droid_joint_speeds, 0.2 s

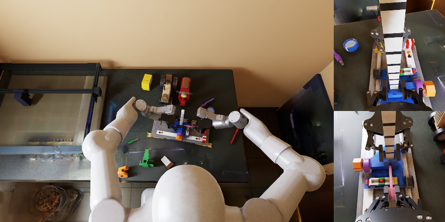R joints 65 48 -92 -77 49 6 43, 465 -94 61, 12 75 -66, 99 -17 -1, 11. L joints -73 14 119 -37 -76 -24 -63, 479 -17 66, -15 -85 -50, -98 17 0, 26. Camera 36 52 1191, 42 0 -91, 0 -100 0

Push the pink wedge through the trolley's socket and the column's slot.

[0.01, -0.05, 0.00, -0.03, 0.01, 0.06, -0.05, 1.00, 0.00, 0.00, 0.00, 0.00, 0.00, 0.00, 0.00, 1.00]
